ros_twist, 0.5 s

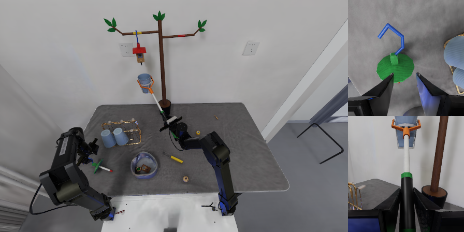R 499 13 209, 82 56 8, 56 -83 2, 20. L 262 433 124, 11 4 -99, 94 -32 9, 38. Camera -125 -22 880, 68 -3 -73, -4 -100 1

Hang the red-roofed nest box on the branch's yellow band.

right_twist: {linear: {x: -0.097, y: -0.081, z: -0.062}, angular: {x: -0.12, y: 0.18, z: 0.20}}
right_gripper: {position: 0.000}
left_twist: {linear: {x: -0.024, y: 0.016, z: -0.019}, angular: {x: -0.05, y: 0.17, z: 0.08}}
left_gripper: {position: 0.040}
